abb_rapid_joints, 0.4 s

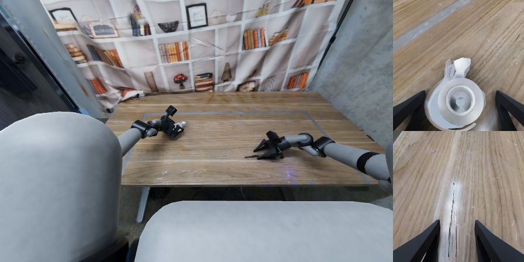R joints -26 54 -42 -66 25 -36 -76, 446 -228 12, -10 82 -56, 99 14 2, 38. L joints -22 36 -28 -79 24 15 -32, 632 170 17, 57 -58 -58, -72 -70 0, 79. Torso joints 709. Base. Camera 65 58 560, 70 1 -71, 0 -100 0
T_ROB_R: MoveAbsJ [-26.2,53.5,-42.2,-66.1,25.1,-36.0,-76.2], vmax, fine, tool0;
T_ROB_R: g_MoveTo 38.3;
T_ROB_L: MoveAbsJ [-22.4,36.2,-28.2,-79.0,24.5,14.8,-32.1], vmax, fine, tool0;
T_ROB_L: g_MoveTo 78.9;
Set_torso [708.6];
Set_base [0.0,0.0,0.0];

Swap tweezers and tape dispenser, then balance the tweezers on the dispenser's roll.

T_ROB_R: MoveAbsJ [-26.2,53.6,-42.2,-66.3,25.1,-35.7,-76.2], vmax, fine, tool0;
T_ROB_R: g_MoveTo 0.0;
T_ROB_L: MoveAbsJ [-22.4,36.2,-28.2,-79.0,24.4,14.7,-32.1], vmax, fine, tool0;
T_ROB_L: g_MoveTo 38.7;
